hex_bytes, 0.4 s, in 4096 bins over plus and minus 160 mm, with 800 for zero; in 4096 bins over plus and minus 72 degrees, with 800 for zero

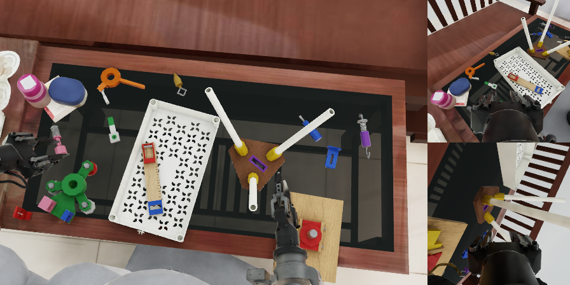R 159 1092 234, 0 31 95, -41 -87 28, 40. L -320 953 272, 44 82 36, 63 0 -78, 34. Camera 1193, 0 96 29, 100 0 0

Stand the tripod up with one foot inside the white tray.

91277777385C8CEB2487B8008008008008008009BF
